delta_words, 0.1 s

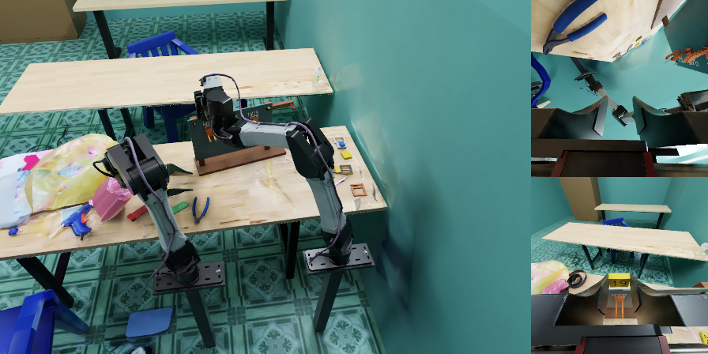R -200 670 998, -35 -2 93, 93 2 35, 40. L -251 823 772, 80 49 34, -4 -52 85, 49. Camera 974, 0 72 70, 100 0 0

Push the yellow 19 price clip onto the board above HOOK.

R left 1 down 18 near 1 tipnear 1 tipright 1 close 13 L close 1
